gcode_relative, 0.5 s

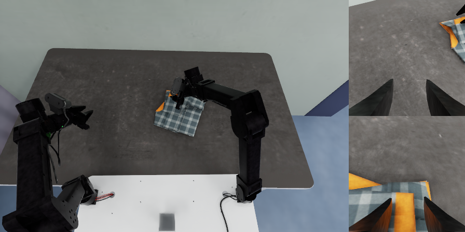R 461 -28 60, 38 58 -72, 92 -32 23, 35. L 283 305 198, 71 -43 -56, -51 -86 2, 36. Camera -98 -17 832, 49 -2 -87, -1 -100 1

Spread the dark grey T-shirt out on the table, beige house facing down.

T1 G91 G1 X0.1 Y0.6 Z0.7 A-0.1 B0.0 C0.2 S0.0
